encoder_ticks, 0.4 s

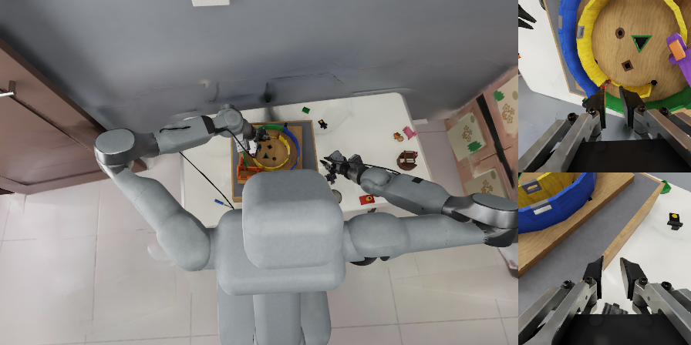R joints 9 3 -89 117 64 -5 5, 384 -255 124, 55 37 -75, 59 -80 4, 23. L joints -28 -50 80 -104 21 -16 38, 464 -6 204, 20 -47 -86, -2 88 -48, 17. Camera -43 50 1316, 31 -1 -95, -5 -100 0
2148,2084,1033,3381,2777,1992,2110,23,1733,1482,2953,865,2288,1870,2484,17

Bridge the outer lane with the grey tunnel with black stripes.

2098,2053,988,3412,2810,2047,2214,22,1761,1594,2938,820,2223,1871,2421,19
